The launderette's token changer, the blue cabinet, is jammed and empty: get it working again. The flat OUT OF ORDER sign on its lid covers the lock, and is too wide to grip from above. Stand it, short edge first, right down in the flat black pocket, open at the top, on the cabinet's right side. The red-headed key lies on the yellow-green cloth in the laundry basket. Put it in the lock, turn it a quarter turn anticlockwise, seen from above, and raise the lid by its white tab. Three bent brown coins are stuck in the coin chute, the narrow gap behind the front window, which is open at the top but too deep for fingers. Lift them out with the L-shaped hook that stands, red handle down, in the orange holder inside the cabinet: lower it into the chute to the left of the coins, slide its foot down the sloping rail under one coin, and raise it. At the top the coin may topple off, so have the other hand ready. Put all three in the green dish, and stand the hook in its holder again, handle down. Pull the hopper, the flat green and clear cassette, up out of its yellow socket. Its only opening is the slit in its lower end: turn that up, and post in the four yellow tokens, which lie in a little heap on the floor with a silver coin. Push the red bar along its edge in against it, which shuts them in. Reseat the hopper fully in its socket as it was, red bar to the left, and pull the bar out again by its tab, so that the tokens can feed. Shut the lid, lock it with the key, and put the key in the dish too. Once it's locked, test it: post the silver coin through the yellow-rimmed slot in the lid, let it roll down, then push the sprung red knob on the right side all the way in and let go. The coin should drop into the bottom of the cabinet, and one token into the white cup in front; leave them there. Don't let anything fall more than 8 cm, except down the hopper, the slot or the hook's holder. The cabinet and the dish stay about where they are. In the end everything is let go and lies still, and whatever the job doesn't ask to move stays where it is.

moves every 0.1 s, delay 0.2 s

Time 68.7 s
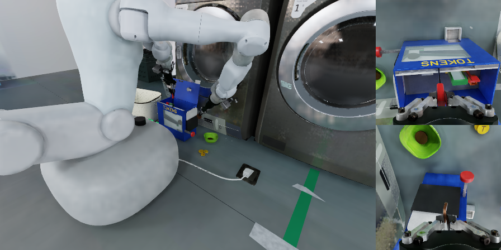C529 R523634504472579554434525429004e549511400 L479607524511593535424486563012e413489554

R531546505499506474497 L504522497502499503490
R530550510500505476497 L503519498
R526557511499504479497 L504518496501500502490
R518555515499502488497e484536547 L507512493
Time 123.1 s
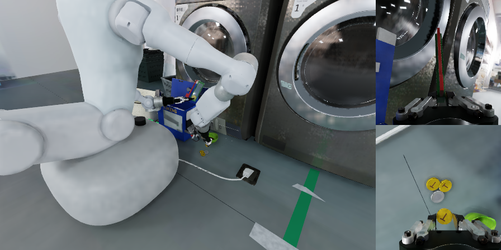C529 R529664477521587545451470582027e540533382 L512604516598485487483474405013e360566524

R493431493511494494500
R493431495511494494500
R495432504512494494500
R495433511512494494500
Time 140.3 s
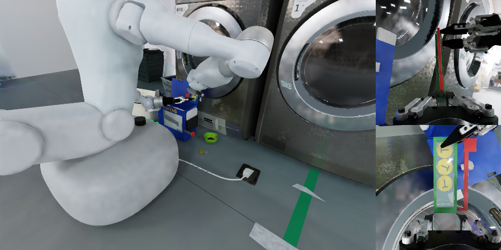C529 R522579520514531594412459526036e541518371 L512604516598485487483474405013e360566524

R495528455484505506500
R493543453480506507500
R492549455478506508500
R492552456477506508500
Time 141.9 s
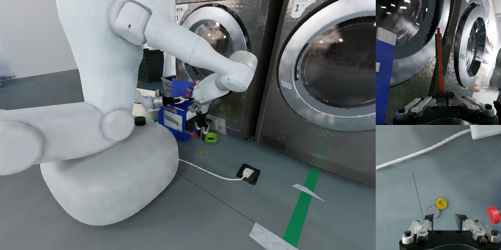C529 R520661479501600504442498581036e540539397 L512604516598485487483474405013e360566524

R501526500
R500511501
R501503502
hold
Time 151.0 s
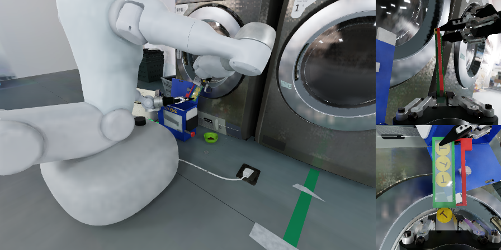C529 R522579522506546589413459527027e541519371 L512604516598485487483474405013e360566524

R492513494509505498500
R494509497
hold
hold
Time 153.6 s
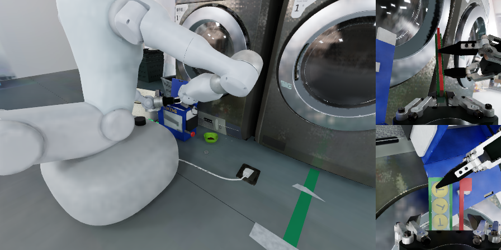C529 R513593521516527595413459526080e537533375 L512604516598485487483473405013e360566524

hold
R500500500500500500460
R500500500500500500460
R500500500500500500471
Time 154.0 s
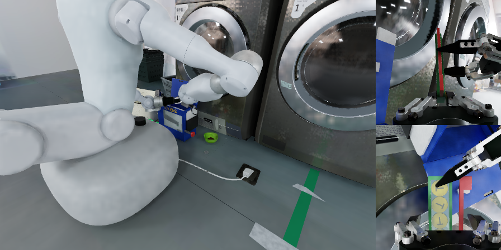C529 R513593521516527595413459526069e537534375 L512604516598485487483474405013e360566524

R500500500500500500489
R498499500500500501494
R498499500500500501494
R498499500500500500494
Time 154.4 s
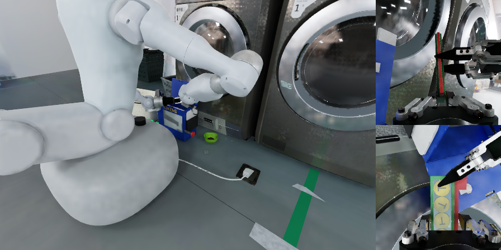C529 R514593520516527595413460527046e537533375 L512604516598485487483474405013e360566524

R498499500500500500504
R498499501
hold
hold
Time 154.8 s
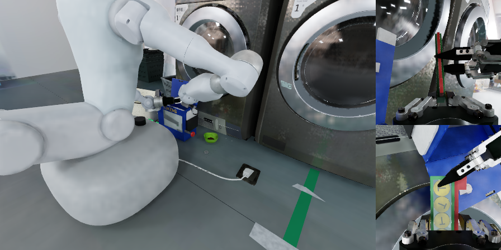C529 R514593520517528595413460527046e537534375 L512604516598485487483474405013e360566524

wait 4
R498499501500500500514
R498499501500500500514
R499500500500499500511
R502501499
R503501499
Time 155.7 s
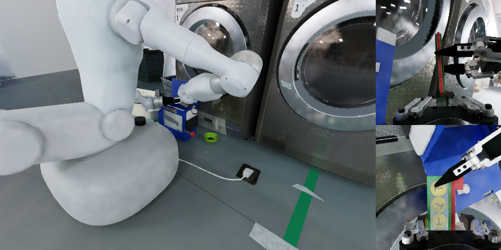C529 R512593521516527595413459526059e537534375 L512604516598485487483474405013e360566524

R503501499
R503501499
R501498488
R498495478
R497495469498501500500
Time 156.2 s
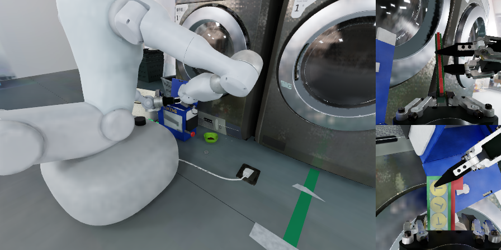C529 R513592519516527595413459526060e537532373 L512604516598485486483474405013e360566524

R499495466495501501500 Le496507489
R505499473492501501500 L498498502506501500490e493505490
R510502481491501501500e496482482 L496495504511501500490
R513502487491502501500e497487487 L492490510522501501490
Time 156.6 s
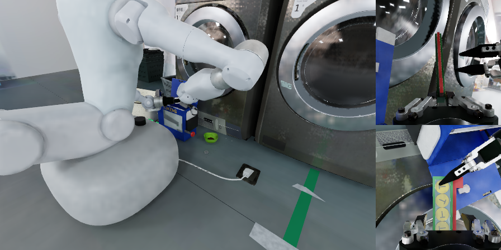C529 R513592507517534592413461530060e537525366 L512604515598486485482477404013e358566524

R514501490492502501500 L489486511532501501490
R513500491492501500500 L487482512537503500490e479483511
R513502491491501500500 L487483509537505500490e479484508
R513501491491502501500 L487483514537504499490
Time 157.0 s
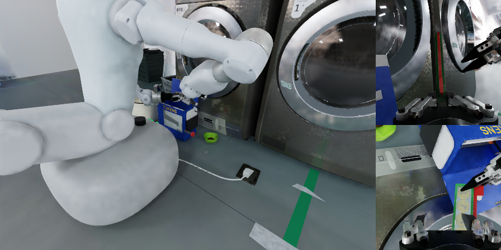C529 R518594502518547586414464537060e536519362 L508600518597496477478518404013e353561527

R512501491492502501500 L488484514538505499490
R512501491492501500500 L489485514537507497490
R513502491491501500500 L488487514537508496490
R513501491492502501500 L487490515537509496490
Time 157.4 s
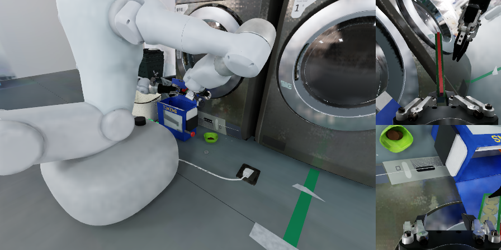C529 R523596498519559579416469544060e536515360 L502595521595509470471565430013e347553532

R513501491492502501500 L488489515536510496490
R513504491488502501500 L489489515536511495490
R514505491485502501500 L489491515535512494490
R500502504487502501500 L488493516535513493490
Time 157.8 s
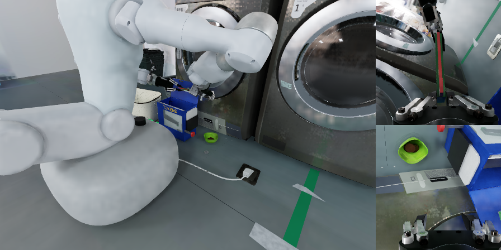C529 R528599493520571567418475551060e537514361 L496592525590522462468592479013e344545537

R488501516488502501500 L488493517534514492490
R475499524492500501500 L489493517533515492490
R475497527495500501500 L489494518533515492490
R473500524495500502500 L489495518533516491490
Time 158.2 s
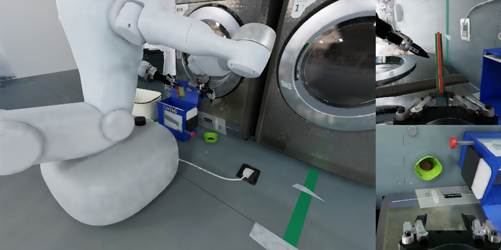C529 R526600495522582552420485558060e540521372 L491591528583534456480592533013e343539541

R475499525495500501500 L489496517532518490490e503478514
R474499524495500501500 L489497516530520490490e506478514
R474499524495500501500e500523546 L488499518530520490490
R473500523495500501500 L489498518529521489490
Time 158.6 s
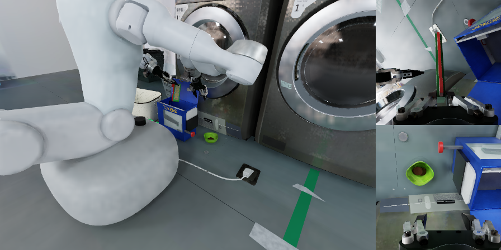C529 R516600503521587544421489560060e542530389 L485590532575545451507567573013e344533545

R474500524495500501500 L488498517529522489490
R474500524495500501500 L489498517528523488490
R474501523495501502500e500496551 L489499515526524487490
R474501522494501502500e500488552 L493516515519519492490
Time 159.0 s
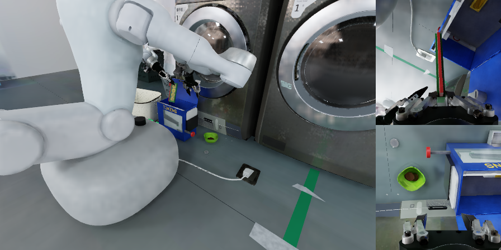C529 R507601511521591536421494561060e542536408 L479591537565556448543529585013e347528549

R478501521494500500500 L498533513512515496490
R475502521494500500500 L502546510504508501490
R474502521494501501500e494478550 L505550511499501504490
R480501518495500500500e496475543 L504539509498499504490
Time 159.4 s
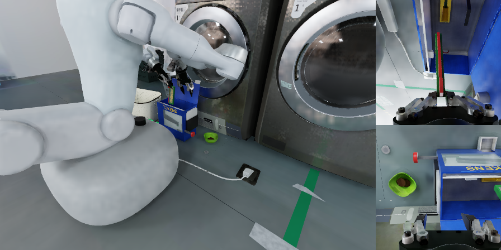C529 R497601518520594528423498563060e540533427 L477602541556562445563511577013e353529551

R486501514496500499500 L502527506499499503490
R491502507 L502511506
R496501503 L501504503
L501500502
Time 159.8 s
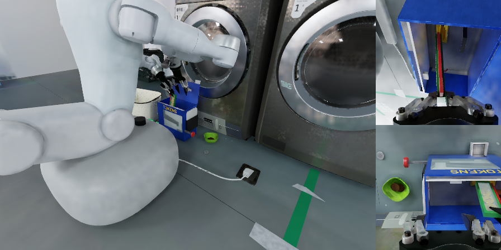C529 R490601524520595523423501564060e538528440 L477613543553563444562516577013e360533551

Re502496500 L502500502
Re502496500 L502500502
L502500501
L502499501
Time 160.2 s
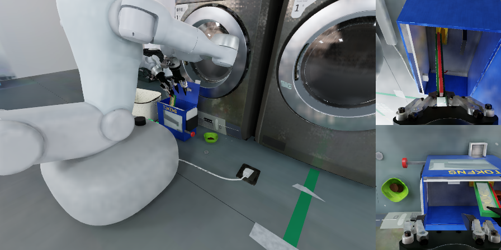C529 R490601524520595523423501564060e538527441 L477614543553563444562516577013e360533551

hold
hold
hold
hold
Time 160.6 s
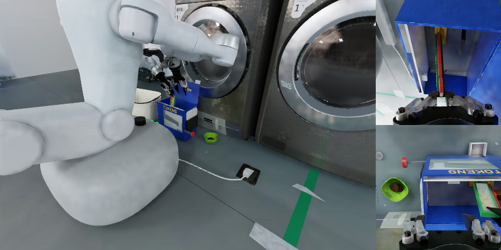C529 R490601524520595523423501564060e538527441 L478613543554563444562515577013e361534551

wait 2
L499503500
L499506500
L499506500
L499506500
L499508500
L499506500
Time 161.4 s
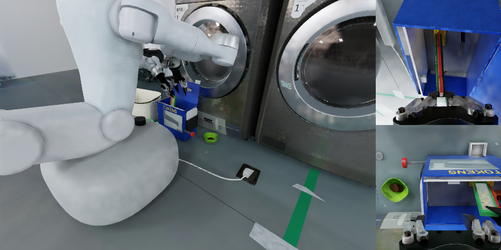C529 R490601524520595523423501564060e538527441 L478615543554563444562515577013e361534551

L500505499
L502505500
L501506499501500499490
L498506499501500498490
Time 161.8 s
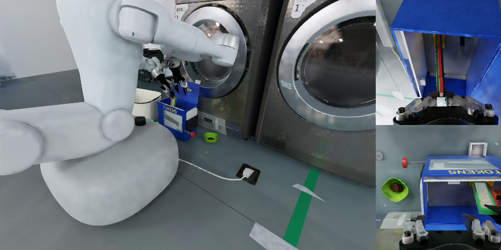C529 R490601524520595523423501564060e538527441 L478617543554563444562515577013e361535550

L496505498501500496490
L494503498501499494490
L494504499501499495490
L494503499501500496490
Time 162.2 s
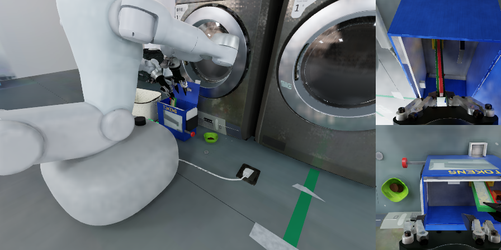C529 R490601524520595523423501564060e538527441 L477619543558561445563510577013e360536549

L494502499502500495490
L494503499502499495490
L496502500
L498500500
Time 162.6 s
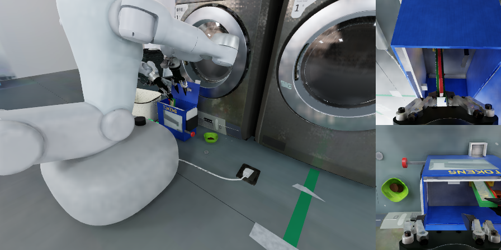C529 R490601524520595523423501564060e538527441 L475620542562558447563504578013e356536548

hold
hold
L498500501
L498500501
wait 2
L497505500500500498490
L495510499501500496490
L496516500
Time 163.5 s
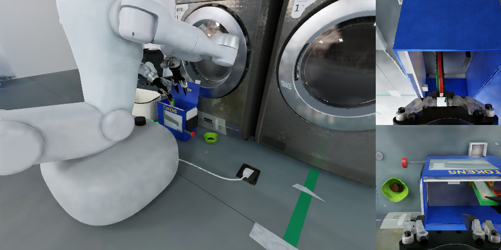C529 R490601524520595523423501564060e538527441 L475621542563557447563502577013e355537547

L498518500
L499518500
L499516500
L500512500
